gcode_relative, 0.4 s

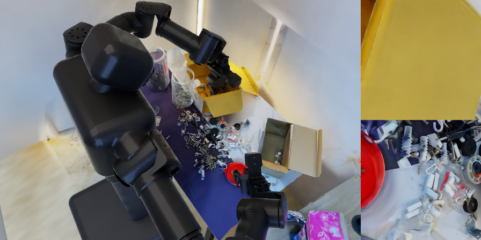R 354 -280 50, 24 62 -74, 93 -36 0, 26. L 497 79 35, 1 -18 -98, -100 -6 0, 25. Camera -70 -553 1097, 27 48 -83, 86 -51 -1

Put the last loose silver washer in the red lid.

T1 G91 G1 X0.0 Y0.0 Z0.0 A0.0 B0.0 C0.0 S25.8
T2 G91 G1 X1.4 Y7.6 Z55.4 A0.1 B0.3 C0.1 S25.6
